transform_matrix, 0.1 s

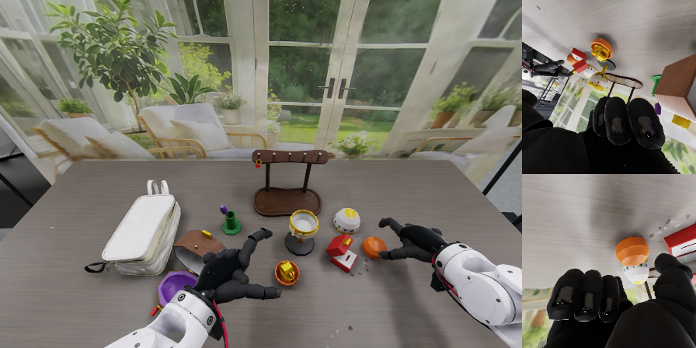R 493 -356 47, 19 52 -84, -94 33 -1, 76, tips -48 -106 209, -34 -199 206, -10 -118 108, 4 -115 107, 15 -113 96. L 378 -11 138, 11 -86 -50, 99 8 8, 91, tips -63 103 195, -44 215 193, -8 128 111, 4 125 96, 20 119 86. Camera 167 -8 616, 73 1 -68, 2 -100 0
right matrix: -0.270 -0.945 0.185 0.493 -0.792 0.327 0.515 -0.356 -0.548 -0.007 -0.837 0.047; gripper: 0.076; thumb: -0.048 -0.106 0.209; index: -0.034 -0.199 0.206; middle: -0.010 -0.118 0.108; ring: 0.004 -0.115 0.107; little: 0.015 -0.113 0.096
left matrix: 0.026 0.993 0.112 0.378 0.505 0.084 -0.859 -0.011 -0.863 0.079 -0.500 0.138; gripper: 0.091; thumb: -0.063 0.103 0.195; index: -0.044 0.215 0.193; middle: -0.008 0.128 0.111; ring: 0.004 0.125 0.096; little: 0.020 0.119 0.086

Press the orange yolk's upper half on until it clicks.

right matrix: -0.283 -0.941 0.188 0.492 -0.783 0.340 0.522 -0.361 -0.554 0.000 -0.832 0.044; gripper: 0.078; thumb: -0.047 -0.106 0.209
left matrix: 0.026 0.993 0.112 0.378 0.506 0.084 -0.859 -0.010 -0.862 0.079 -0.500 0.138; gripper: 0.093
